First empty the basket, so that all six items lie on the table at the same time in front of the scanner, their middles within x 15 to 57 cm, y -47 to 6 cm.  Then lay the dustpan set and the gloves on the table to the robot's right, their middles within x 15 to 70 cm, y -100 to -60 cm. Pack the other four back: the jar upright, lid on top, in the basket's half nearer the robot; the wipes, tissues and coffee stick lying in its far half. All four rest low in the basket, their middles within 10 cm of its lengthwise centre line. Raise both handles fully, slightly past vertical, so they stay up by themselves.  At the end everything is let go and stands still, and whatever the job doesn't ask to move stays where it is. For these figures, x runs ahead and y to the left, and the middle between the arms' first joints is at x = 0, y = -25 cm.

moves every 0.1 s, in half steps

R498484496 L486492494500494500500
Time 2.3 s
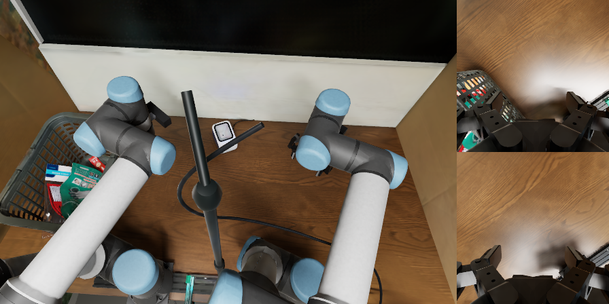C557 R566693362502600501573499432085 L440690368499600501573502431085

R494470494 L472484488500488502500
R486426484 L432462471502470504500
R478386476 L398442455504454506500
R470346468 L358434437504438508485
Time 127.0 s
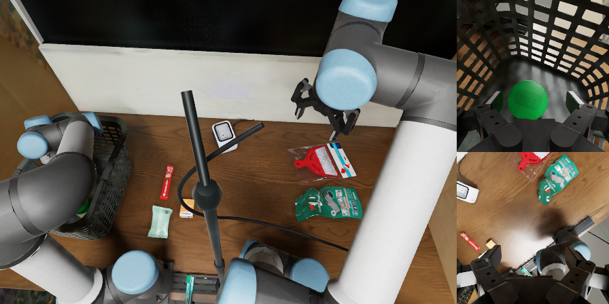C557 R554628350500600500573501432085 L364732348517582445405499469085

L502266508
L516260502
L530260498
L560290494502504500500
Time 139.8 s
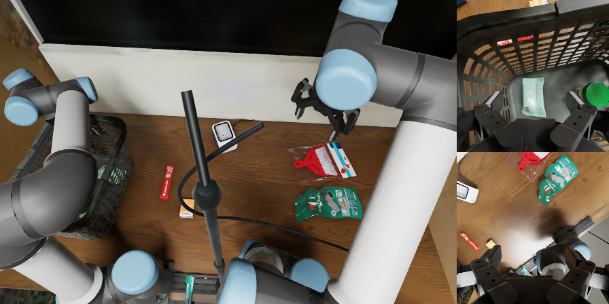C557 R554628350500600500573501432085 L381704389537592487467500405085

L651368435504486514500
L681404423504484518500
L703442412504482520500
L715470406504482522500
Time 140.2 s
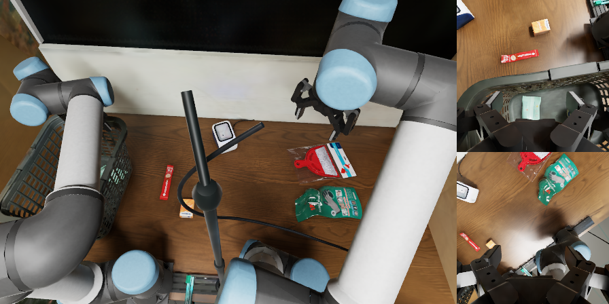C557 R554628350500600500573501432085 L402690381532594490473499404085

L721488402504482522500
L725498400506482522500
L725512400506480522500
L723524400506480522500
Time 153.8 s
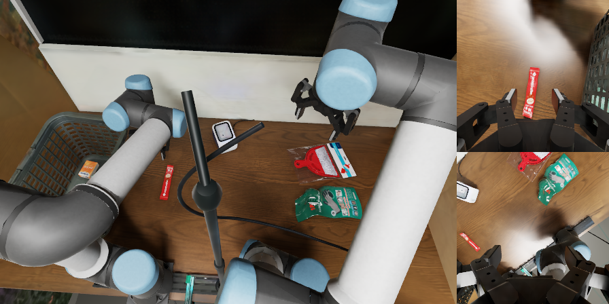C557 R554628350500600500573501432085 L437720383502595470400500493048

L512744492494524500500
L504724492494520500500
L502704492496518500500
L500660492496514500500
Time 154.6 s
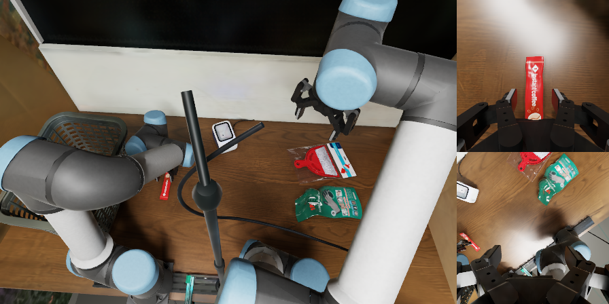C557 R554628350500600500573501432085 L438757382499595468400500505048

L500516494
L498510496
L498508496
L500506496
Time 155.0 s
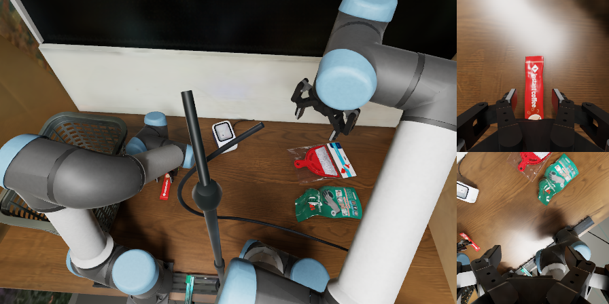C557 R554628350500600500573501432085 L438759382499595468400500506048

L500504496
hold
hold
hold
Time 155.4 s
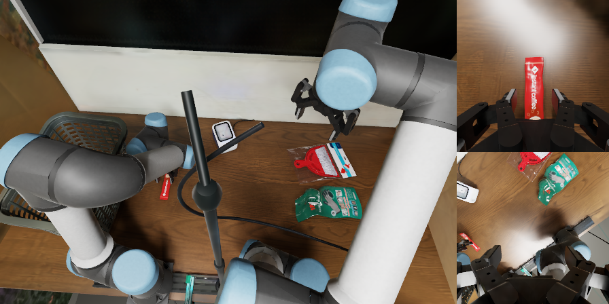C557 R554628350500600500573501432085 L438759382498595468400500506048

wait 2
L500510502
L500520504
L502534504
L502544504
L500544502
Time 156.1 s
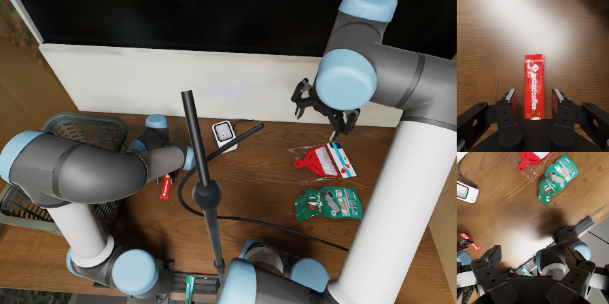C557 R554628350500600500573501432085 L438763382498595468400500506048

L500542502
L500530500
L500520500
L500512500500500500460
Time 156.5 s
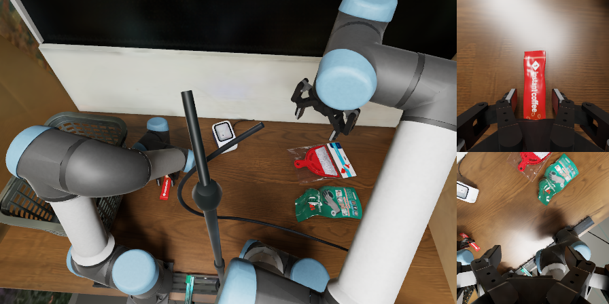C557 R554628350500600500573501432085 L438767382498595468400500506048

L500506500500500500460
L500504500500500500460
hold
L500500500500500500467
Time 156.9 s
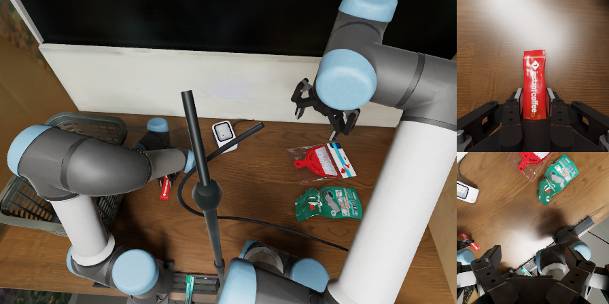C557 R554628350500600500573501432085 L438767382498595468400500506030

L500500500498500500470
L500500500498500500470
L500500500498500500470
hold
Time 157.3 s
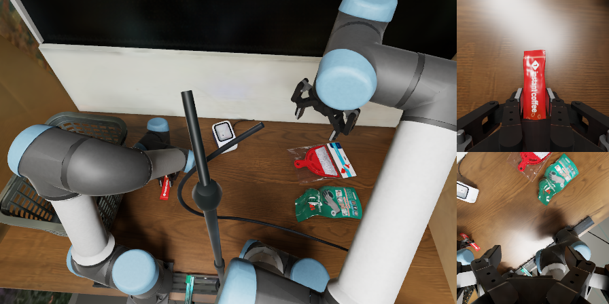C557 R554628350500600500573501432085 L438767382498595468400500506030

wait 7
L500480500500498500490
L500460500500496500490
L500404500500492500490
L500354502500486500490
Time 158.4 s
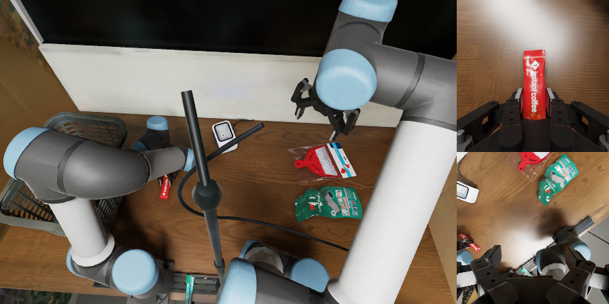C557 R554628350500600500573501432085 L438763382498594467400500505029

L500308502500482500490
L500276502502480500490
L500258502502478500490
L500248500502478500490
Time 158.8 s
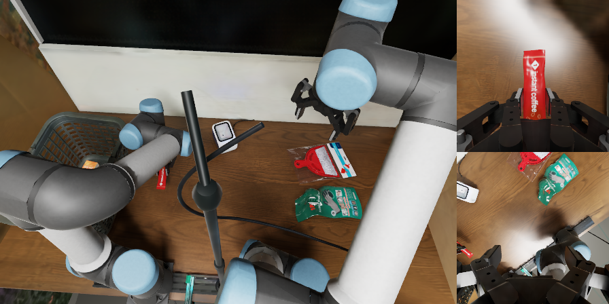C557 R554628350500600500573501432085 L438739382501594467400500497029

L492242498502476500490
L486240496502476498490
L462252492502474498490
L438266488502474498490
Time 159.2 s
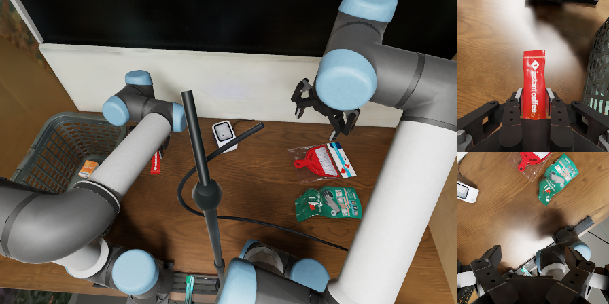C557 R554628350500600500573501432085 L437710383504594467401500488029

L396298483500450500490
L362328477500424500490
L324372471500404500490
L296408468502392500490
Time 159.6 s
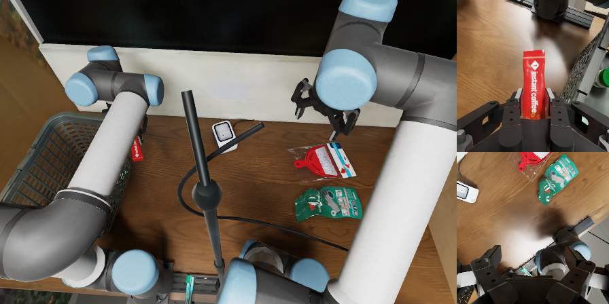C557 R554628350500600500573501432085 L422689381512594469408499462029

L276446466502388500490
L264472464502386500490
L268512466502382500490
L276544468502378500490
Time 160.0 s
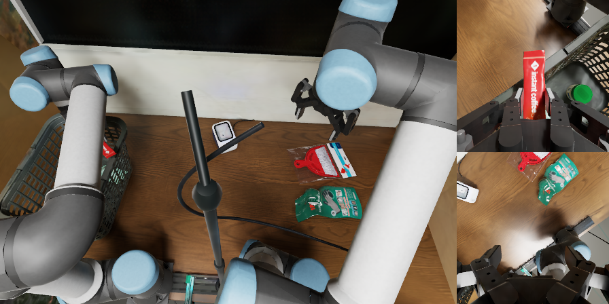C557 R554628350500600500573501432085 L395686377525595479435500424029

L306588472502404500490
L332626475502430500490
L374668479500458500490
L410700483500476498490
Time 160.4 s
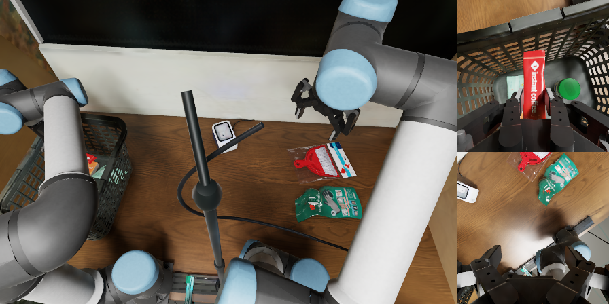C557 R554628350500600500573501432085 L374699375530595488463500407029

L444724486500488498490
L468736490
L484740492
L494738494
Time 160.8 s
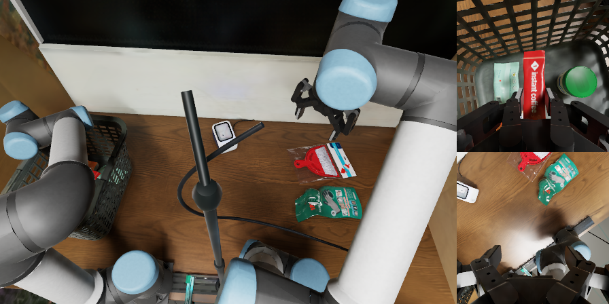C557 R554628350500600500573501432085 L369727374531594489467500406029

L498710494
L500684494
L500642494
L500610496
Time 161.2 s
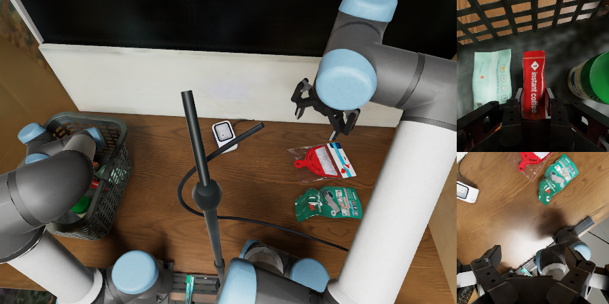C557 R554628350500600500573501432085 L369750374531594489467500406029

L500582496
L500564498
L500542498
L500526498
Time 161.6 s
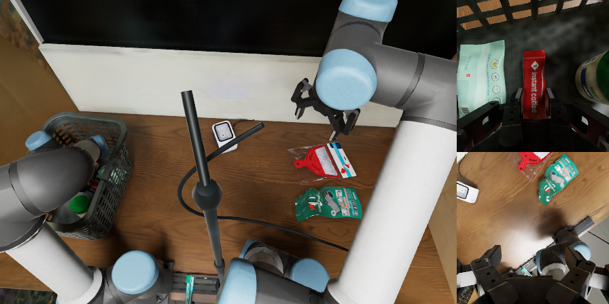C557 R554628350500600500573501432085 L369759373531594489467500406029

L500512498500500500517
L498506498500500500517
L498500498500500500517
L498498500500500500517
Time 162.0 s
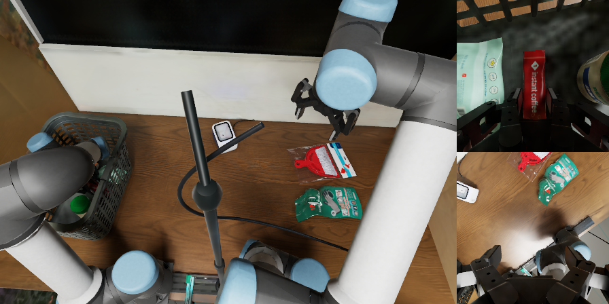C557 R554628350500600500573501432085 L369760373531594489467500406040

L498498500500500500511
hold
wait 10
L502478500
L502458500
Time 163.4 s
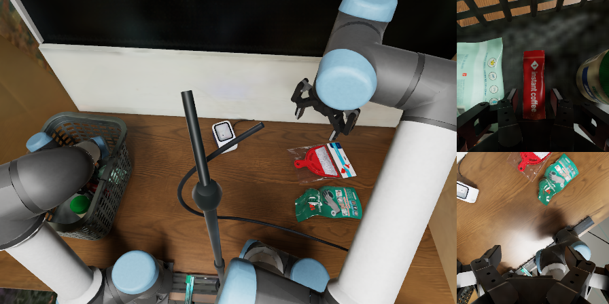C557 R554628350500600500573501432085 L368760373531594489467500406045

L502402500
L502354500
L502308500
L502278498
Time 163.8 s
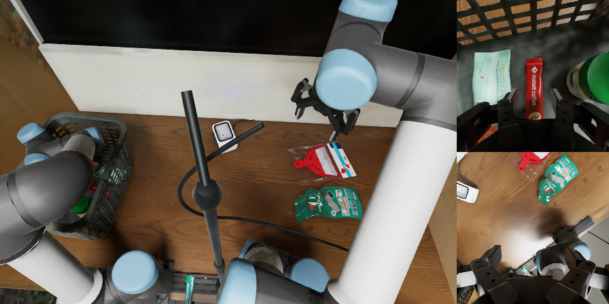C557 R554628350500600500573501432085 L368745373531594489467500406045

L504260504
L504250510
L508262532500498504500
L512276554502496506500
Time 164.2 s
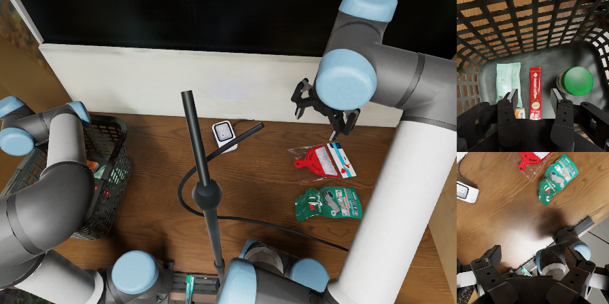C557 R554628350500600500573501432085 L368716375531595489467500406045

L519302598504490516500
L523326636506482526500
L527364670508478534500
L530394692510474538500
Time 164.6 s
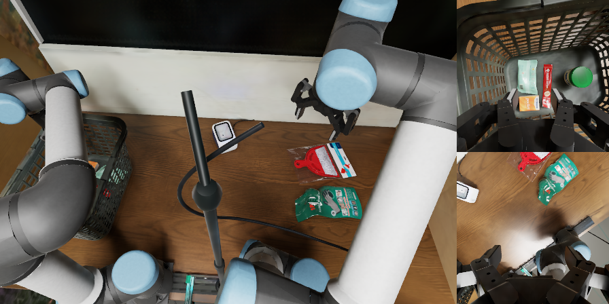C557 R554628350500600500573501432085 L370694389522597493473499404045

L529428680510476538500
L527452662508476536500
L523474640506482530500
L521490622506486524500
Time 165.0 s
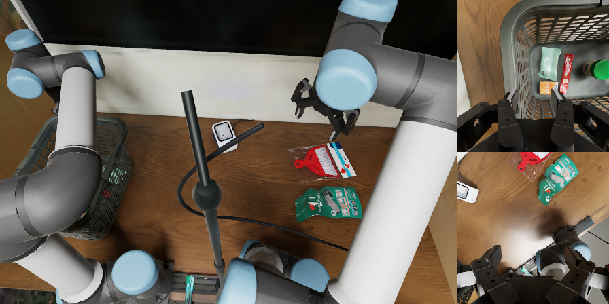C557 R554628350500600500573501432085 L373687409508600498483500402045

L515512588504488518500
L510530560502490516500
L506530534502492510500
L504526518500496506500
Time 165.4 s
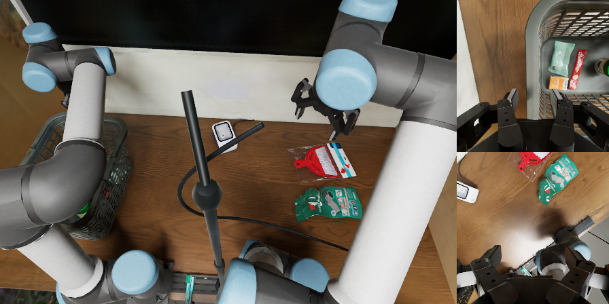C557 R554628350500600500573501432085 L374689418501600500487500401045

L504520508
L502514504
L502512502
L502510502
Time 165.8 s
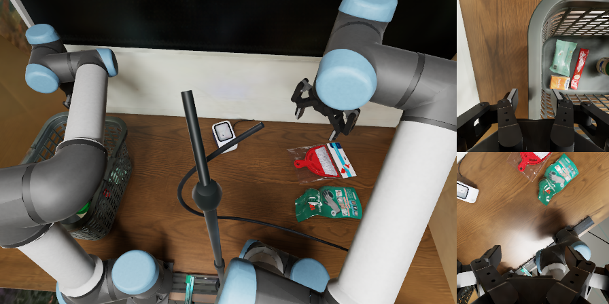C557 R554628350500600500573501432085 L374690418500600500487500401045

L502508500
L502506500
hold
hold
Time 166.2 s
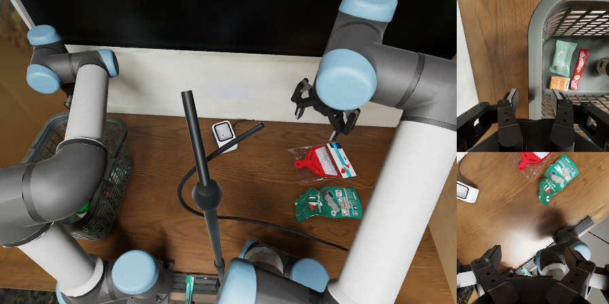C557 R554628350500600500573501432085 L375691418500600500487500401045

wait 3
L500510500
L498524500
L498538500
L498548498
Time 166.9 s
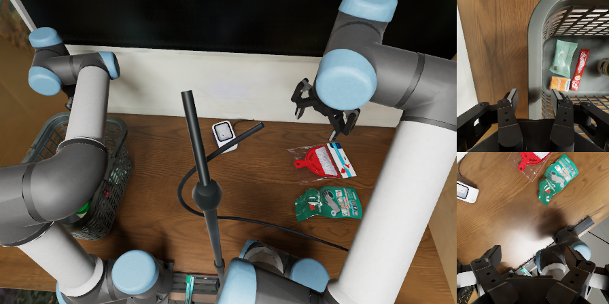C557 R554628350500600500573501432085 L375693418500600500487500401045

L498548498
L498544498
L498532500500500500460
L498520500500500500460
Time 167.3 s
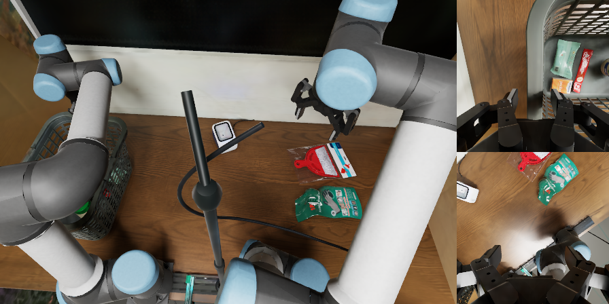C557 R554628350500600500573501432085 L375698418500600500487500401045

L498512500500500500460
L498506500
L498502498500500500470
L498502498500500500478
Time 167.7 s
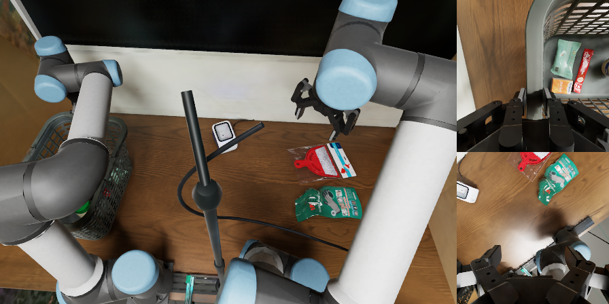C557 R554628350500600500573501432085 L375699418500600500487500401023

L498502498500500500477
L498502498500498500477
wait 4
L498490498508500500490
L498480498516500498490
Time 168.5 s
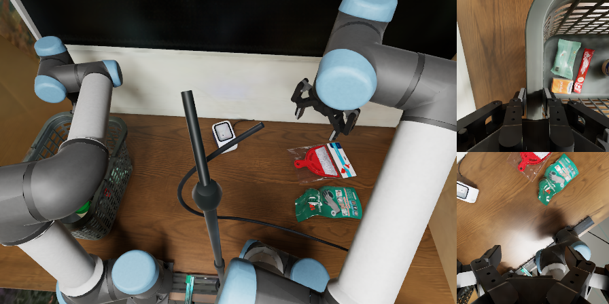C557 R554628350500600500573501432085 L375699418500600501488501401023

L498456492534500496490
L498434490548500494490
L496410478568500491490
L496392468580500491490
